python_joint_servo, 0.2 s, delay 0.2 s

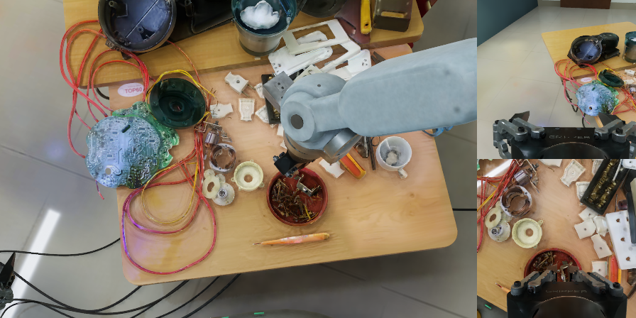R joints 37 64 -108 98 137 -30 32, 397 -127 70, 1 1 -100, 49 -87 0, 16. L joints 108 -78 -74 -135 -15 34 41, 300 347 249, 79 -18 -59, -25 -97 -4, 104. Camera 132 8 1073, 28 -4 -96, -14 -99 0
right.servo_j([0.650, 1.109, -1.894, 1.718, 2.391, -0.517, 0.566])
right.gripper.move(0.016)
left.servo_j([1.885, -1.359, -1.285, -2.361, -0.263, 0.588, 0.716])
left.gripper.move(0.104)

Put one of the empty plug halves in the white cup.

right.servo_j([0.614, 1.190, -1.830, 1.568, 2.624, -0.454, 0.674])
right.gripper.move(0.017)
